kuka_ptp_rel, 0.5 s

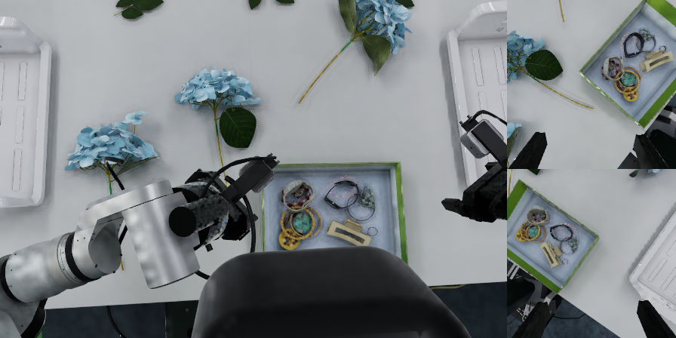R joints 16 -80 -20 -129 -82 65 -94, 261 -339 266, 22 24 -95, 57 -82 -7, 87. L joints -42 42 -43 -134 38 88 66, 270 45 222, 25 -33 -91, -78 -62 1, 86. Camera 166 13 1055, 18 -1 -98, -6 -100 0

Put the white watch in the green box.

R: GRIP(87.6)
L: PTP_REL {A1 9.66, A2 18.44, A3 18.21, A4 -12.39, A5 16.04, A6 -3.60, A7 1.94}
L: GRIP(87.6)
